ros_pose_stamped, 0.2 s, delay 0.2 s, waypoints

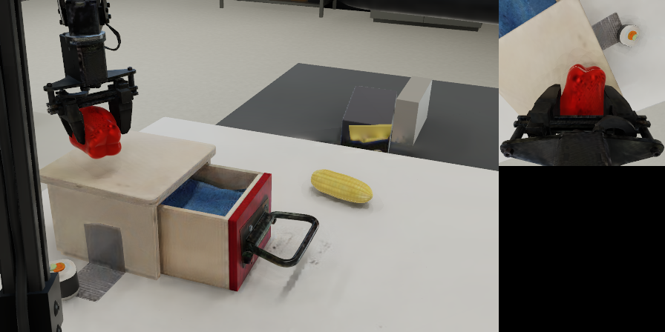R 300 191 159, -1 0 -100, -89 45 1, 45. Camera -162 -201 399, 81 37 -45, 41 -91 0
pose: {position: {x: 0.3003, y: 0.1908, z: 0.1589}, orientation: {x: 0.526, y: -0.850, z: -0.002, w: 0.003}}
gripper: {position: 0.0446}

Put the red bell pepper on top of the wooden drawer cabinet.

pose: {position: {x: 0.3018, y: 0.1942, z: 0.1466}, orientation: {x: 0.529, y: -0.849, z: 0.004, w: -0.004}}
gripper: {position: 0.0299}
